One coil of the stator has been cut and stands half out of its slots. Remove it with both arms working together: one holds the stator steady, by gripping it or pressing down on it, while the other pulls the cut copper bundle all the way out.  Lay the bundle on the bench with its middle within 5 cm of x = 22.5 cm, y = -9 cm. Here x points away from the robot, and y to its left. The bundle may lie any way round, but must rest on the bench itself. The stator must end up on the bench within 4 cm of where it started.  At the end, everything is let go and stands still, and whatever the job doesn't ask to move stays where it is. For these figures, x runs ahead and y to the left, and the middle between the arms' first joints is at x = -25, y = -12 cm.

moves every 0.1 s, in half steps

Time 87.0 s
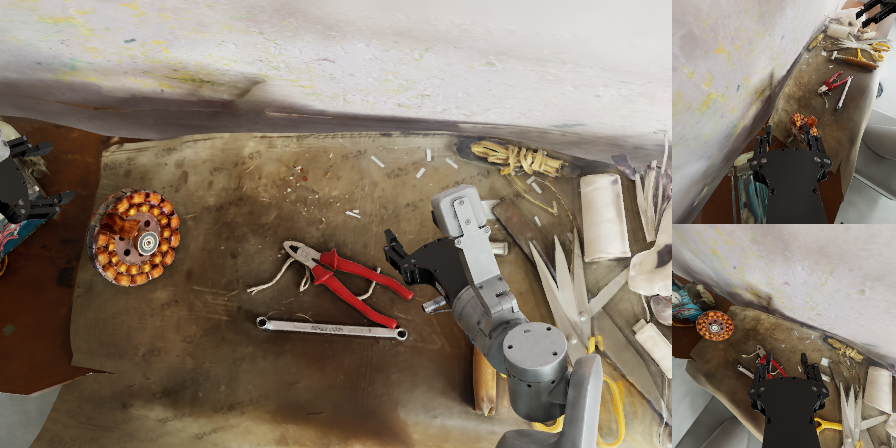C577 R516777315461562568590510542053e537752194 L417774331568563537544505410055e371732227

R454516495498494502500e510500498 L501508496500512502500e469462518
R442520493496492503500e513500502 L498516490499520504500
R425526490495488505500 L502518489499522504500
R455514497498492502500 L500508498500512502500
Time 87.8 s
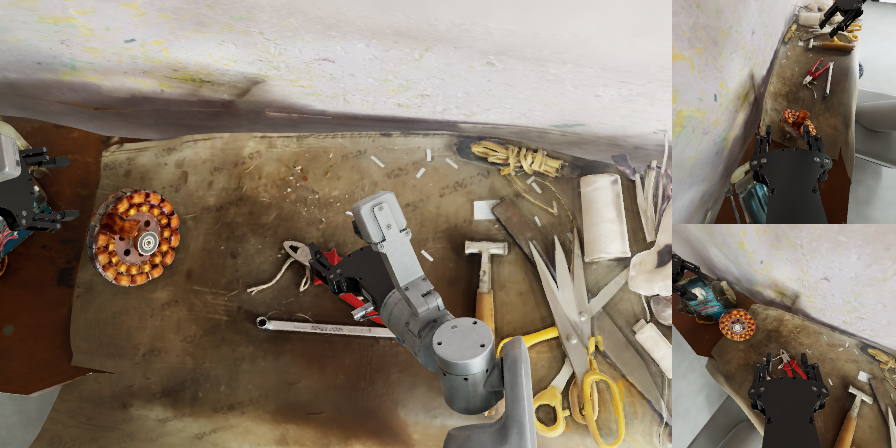C577 R494784313451562562585517550053e536752195 L419779327573566520521506402055e365723236

R456516496498492500500 L502506500500512502500
R442520497498492502500 L507512493500518502500e493480528
R426524494497490505500 L509512494500520502500e492476534
R455514497496492503500e509502517 L498508498501512504500
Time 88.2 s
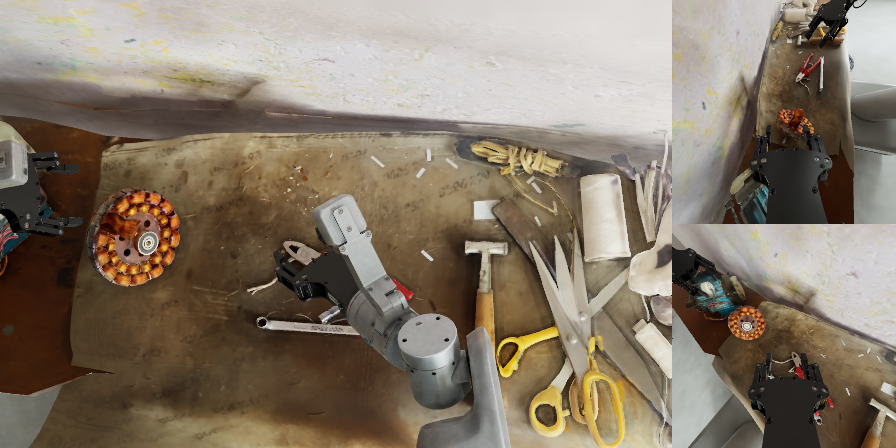C577 R483788312447562558582519554053e535753197 L420781326574567511510506401055e365721241

R455514499498492502500e514504520 L502504502503512504500
R445520499498492502500 L505510495501518504500
R426524494497490505500 L511512494500520502500e505488536
R453512499499494504500 L508506500500512500500e495478527
